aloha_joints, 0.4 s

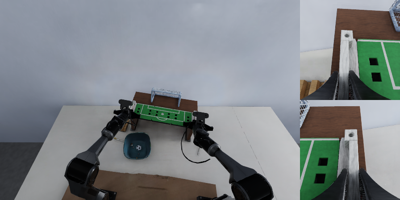R joints 23 84 -52 -68 27 85, 410 -224 246, 81 -11 -57, -13 -99 0, 12. L joints -8 90 -68 19 19 -22, 462 191 244, 80 -10 -59, -13 -99 -2, 12. Camera -93 33 987, 66 4 -75, 7 -100 1
[-0.137, 1.576, -1.182, 0.340, 0.329, -0.392, 0.12, 0.399, 1.464, -0.911, -1.191, 0.468, 1.478, 0.12]

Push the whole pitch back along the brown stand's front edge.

[-0.130, 1.626, -1.241, 0.315, 0.307, -0.362, 0.08, 0.361, 1.518, -0.970, -1.161, 0.440, 1.430, 0.08]
